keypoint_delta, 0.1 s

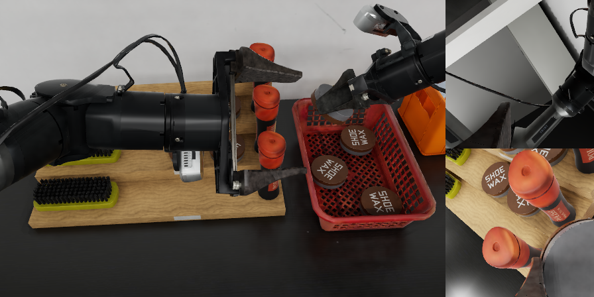R 153 380 417, -67 70 24, 68 45 57, 65. L 59 284 281, 97 18 13, 0 -57 82, 94. Camera 569, -3 75 66, 100 4 0

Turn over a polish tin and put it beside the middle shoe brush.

R504481462487462525471476505 L505505501498499508502497496
